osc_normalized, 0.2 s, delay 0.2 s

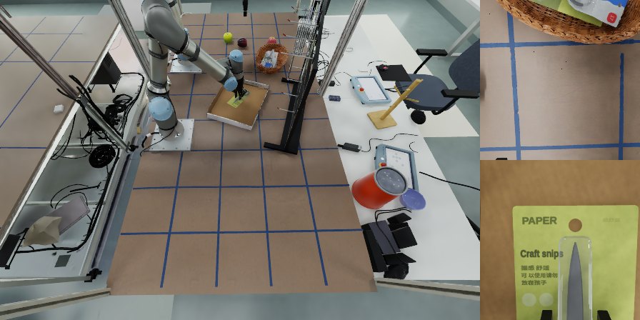R 415 -58 22, 0 1 -100, -79 61 1, 31. L 469 371 354, 0 0 -100, 0 -100 0, 87. Camera 433 -1113 997, -1 48 -87, 100 -1 -1

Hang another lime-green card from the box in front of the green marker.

[-0.002, -0.005, -0.002, 0.000, 0.000, 0.000, 0.30, 0.000, 0.000, 0.000, 0.000, 0.000, 0.000, -0.99]
